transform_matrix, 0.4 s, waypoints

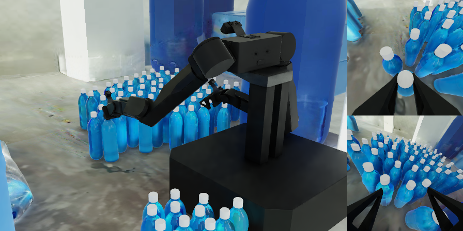R 446 -231 310, 95 -1 -32, 9 -96 28, 99. L 692 250 256, 82 -8 -57, -9 -100 0, 30. Camera -976 1230 954, 71 -61 -34, -65 -76 0
right matrix: 0.310 0.086 0.947 0.446 0.294 -0.956 -0.010 -0.231 0.904 0.281 -0.321 0.310; gripper: 0.099
left matrix: 0.570 -0.094 0.816 0.692 -0.055 -0.996 -0.076 0.250 0.820 -0.001 -0.573 0.256; gripper: 0.030

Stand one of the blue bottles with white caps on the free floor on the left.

left matrix: 0.564 -0.101 0.820 0.693 -0.052 -0.995 -0.086 0.244 0.824 0.006 -0.566 0.279; gripper: 0.000
